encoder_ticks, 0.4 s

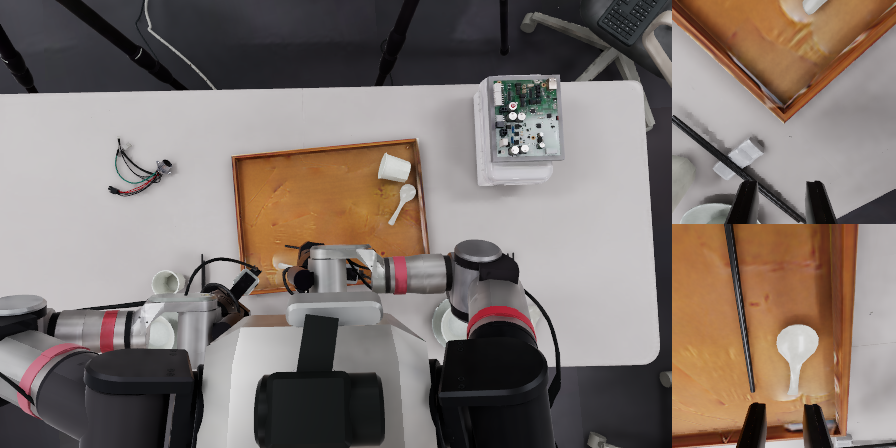R joints -44 -23 77 -105 -24 75 99, 138 48 80, 3 23 -97, -99 16 0, 23. L joints -27 65 -83 -138 9 73 38, 54 221 111, 3 1 -100, -64 -76 -2, 28. Camera 187 -27 1106, 5 0 -100, -2 -100 0
1552,1791,2926,853,1780,2904,3177,23,1744,2793,1104,482,2153,2876,2486,28

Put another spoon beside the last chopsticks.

1596,1509,2829,628,1684,2882,3095,23,1485,2519,1039,670,2345,2944,2922,29
